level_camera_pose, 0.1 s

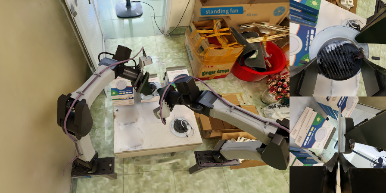R 54 670 419, -73 58 37, -51 -82 26, 3. L 1 681 449, 85 52 -1, 26 -44 -86, 75. Camera 896, -2 86 51, 100 2 0
R514668355427558537449418526003 L500670362585552499526456414075

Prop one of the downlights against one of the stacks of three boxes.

R514668355427558537449418527000 L500671362585553499526456414033
